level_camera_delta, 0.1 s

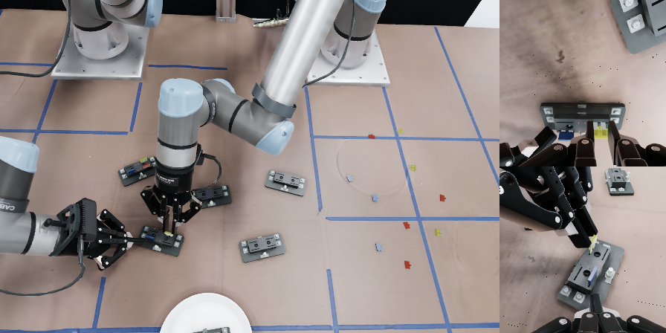R -205 778 251, 72 68 16, 22 0 -98, 0. L -130 756 279, -12 87 -48, 97 0 -24, 16. Camera 798, 5 86 50, 100 -6 0

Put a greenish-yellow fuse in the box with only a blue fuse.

R500500500500500500501 L500505500500500500484
